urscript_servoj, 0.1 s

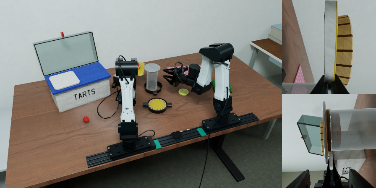R joints 17 105 18 87 -23 91, 355 -81 153, 78 63 -2, -3 0 -100, 42. L joints -17 112 27 85 7 -91, 416 106 150, 91 -41 0, 0 0 100, 8. Camera -728 453 922, 75 -27 -61, -33 -94 0
servoj([0.2916, 1.8302, 0.3057, 1.5123, -0.4072, 1.5909]) # right
rq_move(138) # right
servoj([-0.3027, 1.9462, 0.4686, 1.4852, 0.1304, -1.5816]) # left
rq_move(234) # left

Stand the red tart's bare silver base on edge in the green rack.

servoj([0.2961, 1.8269, 0.3220, 1.5089, -0.3596, 1.5846]) # right
rq_move(142) # right
rq_move(255) # left
